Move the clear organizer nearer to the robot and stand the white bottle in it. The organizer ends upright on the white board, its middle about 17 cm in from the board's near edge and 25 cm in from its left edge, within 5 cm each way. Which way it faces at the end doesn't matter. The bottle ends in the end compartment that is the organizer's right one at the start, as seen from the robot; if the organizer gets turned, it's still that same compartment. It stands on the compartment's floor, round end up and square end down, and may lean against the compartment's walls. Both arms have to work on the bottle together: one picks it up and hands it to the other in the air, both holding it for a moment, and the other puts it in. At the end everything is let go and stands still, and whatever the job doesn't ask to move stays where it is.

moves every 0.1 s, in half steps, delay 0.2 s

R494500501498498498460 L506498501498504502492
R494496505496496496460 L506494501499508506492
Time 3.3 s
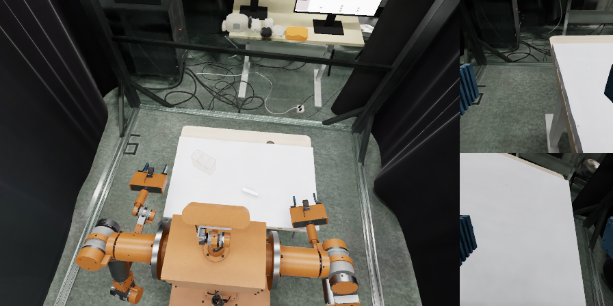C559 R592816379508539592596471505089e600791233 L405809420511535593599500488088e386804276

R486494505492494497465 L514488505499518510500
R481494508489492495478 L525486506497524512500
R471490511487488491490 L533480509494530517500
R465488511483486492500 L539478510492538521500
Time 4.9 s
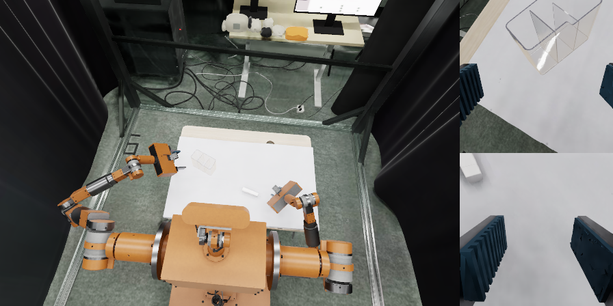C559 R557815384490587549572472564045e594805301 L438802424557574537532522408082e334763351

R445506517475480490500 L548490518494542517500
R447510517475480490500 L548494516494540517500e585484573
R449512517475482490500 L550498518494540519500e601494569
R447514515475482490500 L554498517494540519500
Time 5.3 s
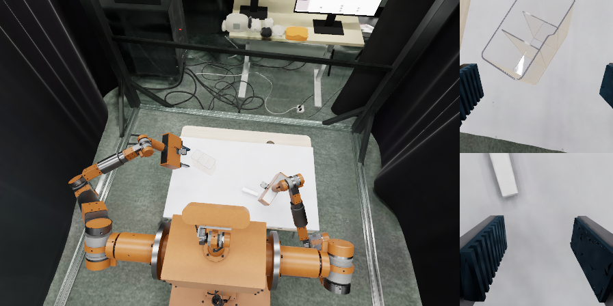C559 R545818386492596529559482579045e585800320 L447802426552584513497517401082e346753371

R453514514479482492500 L553500513494540517500
R459514512481484492500 L549504514492540517500
R469512509483488494500 L543504512493534515500e610496534
R473508511488490495500 L539500510497528512500e600508521
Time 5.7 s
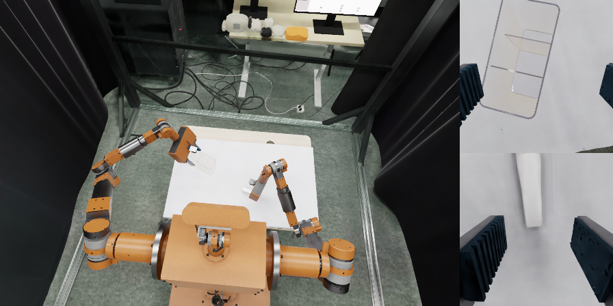C559 R534821389496599510546493588045e575795333 L456804428540591492465507407082e367749384

R483506508492494497500 L528502503497518506500
R490504505494496499500 L518502504498510504500
R496500502 L511500505
L502498504e510510497
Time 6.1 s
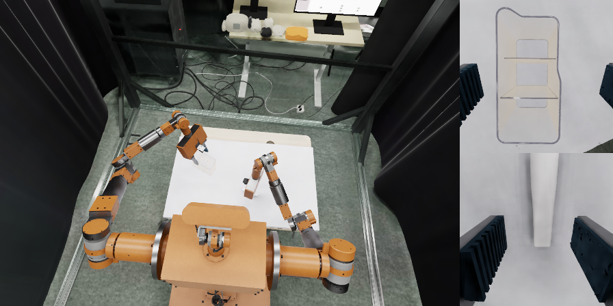C559 R529823390500600501541500591045e570791338 L463805430529594482448499415082e385748390

R502500504 Le506512495
R502500504 L504500500
R502498504
hold
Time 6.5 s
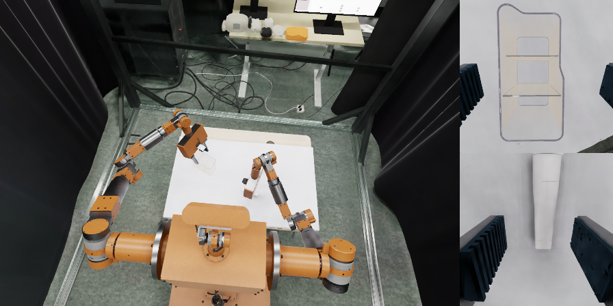C559 R528824390500600500540500592045e570790338 L463805430528594481447499415082e388748390

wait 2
R502510502500502500495 L505508506500500498495
R504518504500502500495 L507516511498500498495
R504530504500502500495 L507536509
R504542504500504500495 L507550507e523532488
R502540500500502500495 L502554502e519536484
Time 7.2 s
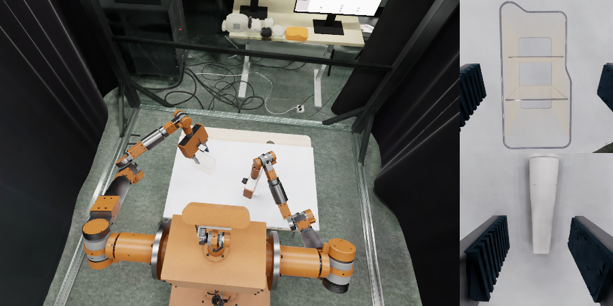C559 R528826391499600500540500591041e570791338 L464808431529594481447499415078e389749389

R500532498 L502556498
R500524500500500500495 L500542498500500500495
R502520500500500500495 L500528498500500500495
R502510500500500498495 L502514498500500500495
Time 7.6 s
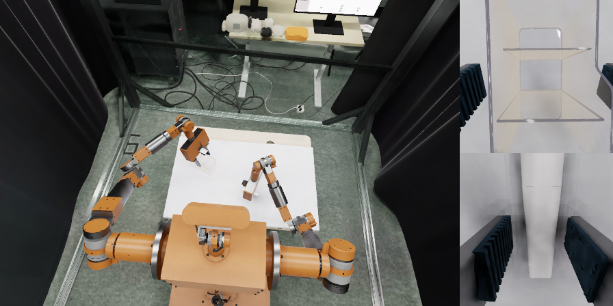C559 R528833391499600500542500591035e571793335 L464819432529594481447499415077e392754387

R500502498500500498495 L502504498500500500495
R500500500500500500495 L500500500500500500495
R500500500500500500495 L500500500500500500495
R500500500500500500495 L500500500500500500495
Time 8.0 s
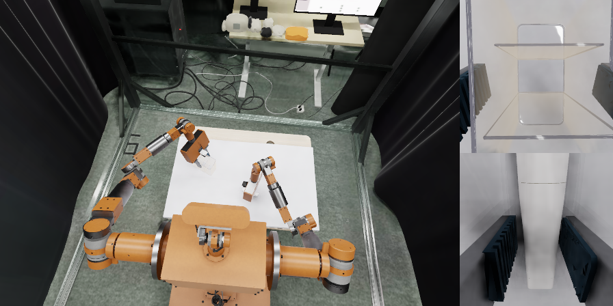C559 R528836391500600500541500591029e571794334 L465821432529594481447499415070e393756387

R500500500500500500495 L500500500500500500495
R500500500500502500495 L500500500500500500495
R500500502500500500495 L500500500500500500495
R500500500500500500495 L500500500500500500495
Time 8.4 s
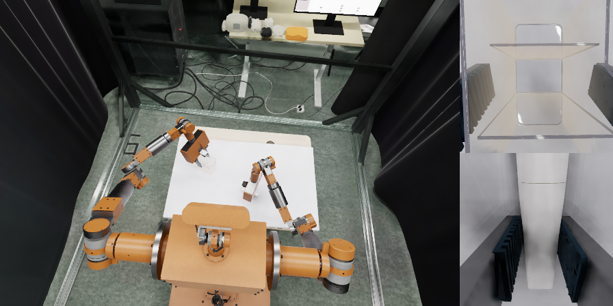C559 R529836391500600500541500591023e571794334 L465821432529594481447499415065e393756387

R500500500500500500495 L500500500500500500495
R500500500500500500495 L500500500500500500495
R500500500500500500495 L500500500500500500495
R500494500500500500495 L500488500500500500508
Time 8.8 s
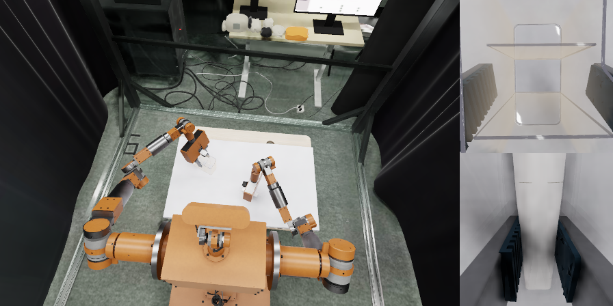C559 R529836391500600500542500591019e571794334 L465821432529594481447499415062e393756387

R500486500500500500508 L500478500
R500476500 L505474489
R500466502 L510470477
R498460500503500506500 L518482456
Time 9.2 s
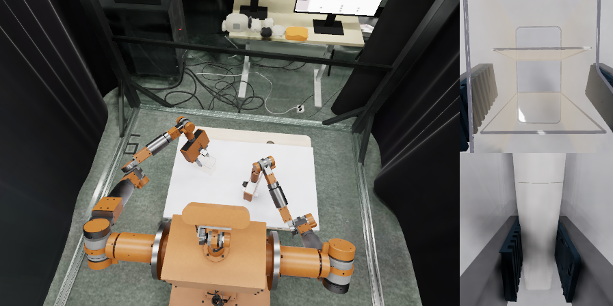C559 R529834390501600500541500591019e571793334 L465819432529594481447499415061e392755387

R496456500505500510500 L524498438500498500500
R496462500505502512500 L531502417e497556466
R496470500507502513500 L534502407e504562461
R496476498510500519500 L538504406500498498500
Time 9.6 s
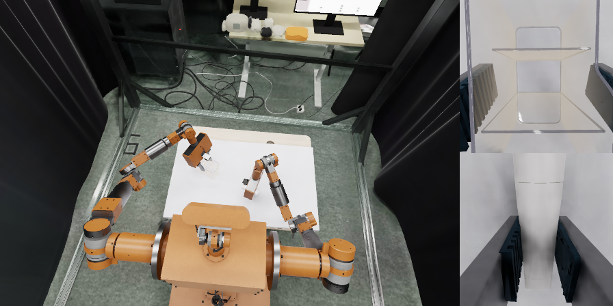C559 R528825391495600502541500591019e571792336 L469816421529594481448499415061e390759384

R494480497510500523500 L534502413
R494480497510500521500 L526506433
R494482497510500521500 L520512452498498500500e521540470
R496484498508500517500 L511520471e521540468
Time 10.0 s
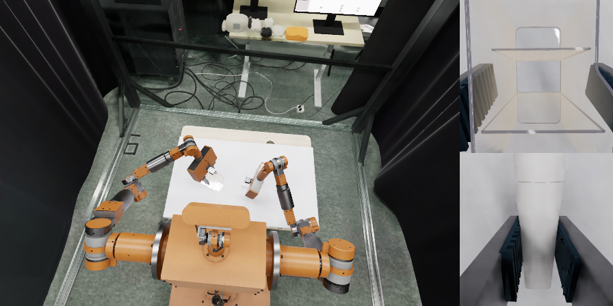C559 R526819390481598509542500591019e573795332 L476816402529594482449500414061e391770377

R498488498505500514500 L506530483
R498492498505500510500 L501526494
R498496498503500506500 L500518498
L500508500
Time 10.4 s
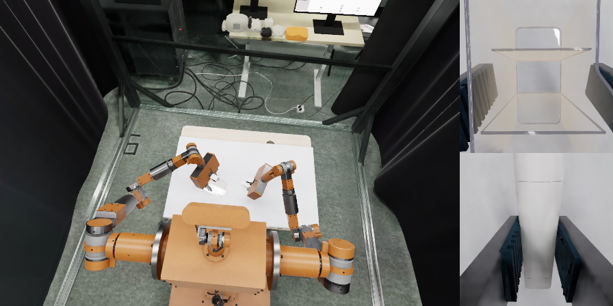C559 R525816390468594514542500591019e575797327 L479820396530594482449499414061e394776372

Le507510491
Le507508491
hold
hold
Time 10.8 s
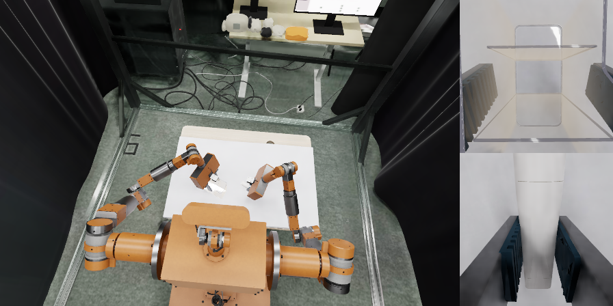C559 R525816390466593515542500591019e575798326 L479821397530594482449500414061e394778371

hold
R498496498503500506500 L500500500500500500519
R496494498505500510500 L500498500500500500519
R491490495507500515500 L500488500500500500510
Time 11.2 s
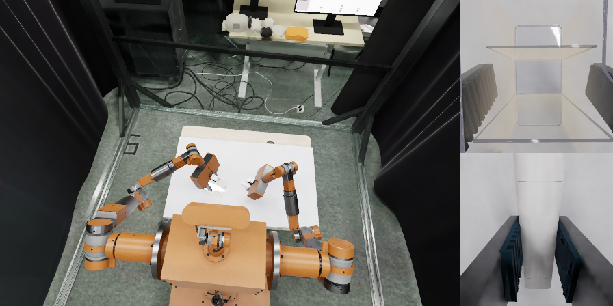C559 R524815390465593515541500591019e575798325 L479821397530594482449500414066e395778371

R487486493510500521500 L500480500
R483484492513500529500 L500462502e512496505
R479480488515500537500 L500446502e517490510
R479480486516500539500 L506426499502500502495
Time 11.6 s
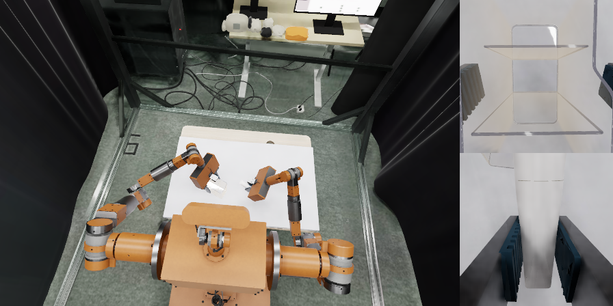C559 R522812389452585522541500591019e576801318 L478819396529594481449498414080e395777372

R476480484516500541500 L506414497505500506495
R474482484518502543500 L512404497509502511495
R474484482518502541500 L514398497511502515495
R472484480516500539500 L520398494511500513495
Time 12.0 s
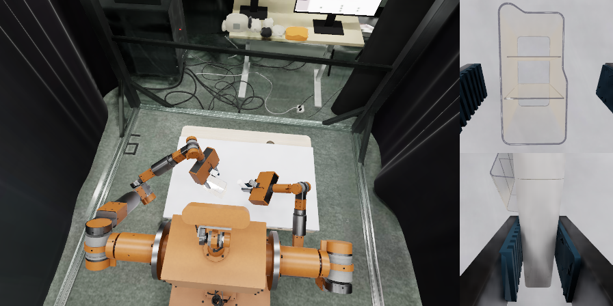C559 R516807387429563532541500591019e576806301 L479803396525595483450498413076e400771377

R470484483516500541500 L523402492511500513495
R472486482516500541500 L537420483509502513495e584446516
R472488482514500539500 L550436475509502513495e595456503
R477488486513500531500 L567462462509500513495
